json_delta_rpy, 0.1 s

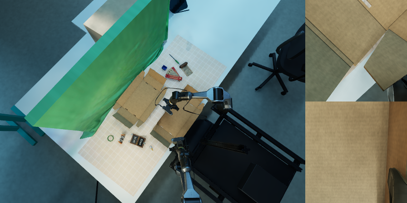R 335 -3 49, -3 21 -98, 100 2 -3, 2. L 102 193 42, 15 -14 -98, -68 -73 -1, 0. Camera 319 238 1218, 13 -16 -98, -78 -63 0

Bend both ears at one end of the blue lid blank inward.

{"right": {"grip": 0.00}, "left": {"position": {"x": 8.7, "y": -3.1, "z": 4.8}, "rotation": {"roll": -0.1, "pitch": -0.1, "yaw": -0.1}}}
